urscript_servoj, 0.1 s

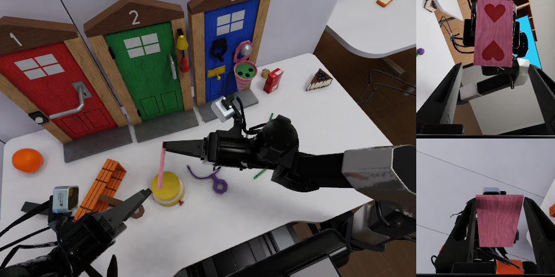R joints 48 104 -53 -61 20 75, 272 72 296, 36 92 13, 36 -1 -93, 44. L joints -14 72 -18 -66 -52 -82, 209 142 275, 39 -91 12, -33 -1 95, 68. Camera 66 70 677, 46 -16 -88, -34 -94 0
servoj([0.8370, 1.8227, -0.9230, -1.0725, 0.3521, 1.3168]) # right
rq_move(135) # right
servoj([-0.2493, 1.2532, -0.3093, -1.1497, -0.9104, -1.4311]) # left
rq_move(68) # left

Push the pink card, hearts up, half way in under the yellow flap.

rq_move(255) # right
servoj([-0.2589, 1.2568, -0.3132, -1.1477, -0.9074, -1.4271]) # left
rq_move(72) # left
